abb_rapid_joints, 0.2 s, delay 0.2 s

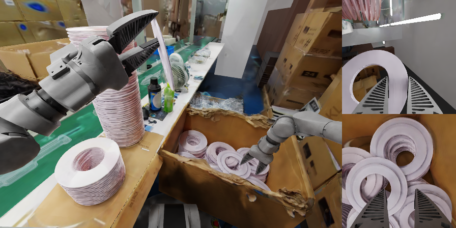R joints -15 -62 -80 -61 148 -44 -47, 342 -432 -161, 5 6 -100, -66 -75 -8, 75. L joints 146 69 -60 -159 -150 -9 -23, 249 66 512, 64 -66 39, -43 11 90, 50. Base. Camera -113 25 543, 81 -1 -59, 0 -100 2
T_ROB_R: MoveAbsJ [-14.8,-61.8,-80.2,-61.0,148.0,-43.5,-47.5], vmax, fine, tool0;
T_ROB_R: g_MoveTo 75.2;
T_ROB_L: MoveAbsJ [146.0,68.8,-60.2,-158.9,-150.4,-9.0,-22.8], vmax, fine, tool0;
T_ROB_L: g_MoveTo 50.5;
Set_base [0.0,0.0,0.0];

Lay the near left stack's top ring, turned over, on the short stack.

T_ROB_R: g_MoveTo 76.0;
T_ROB_L: MoveAbsJ [148.2,66.4,-66.4,-158.3,-135.8,-0.6,-26.8], vmax, fine, tool0;
T_ROB_L: g_MoveTo 39.4;
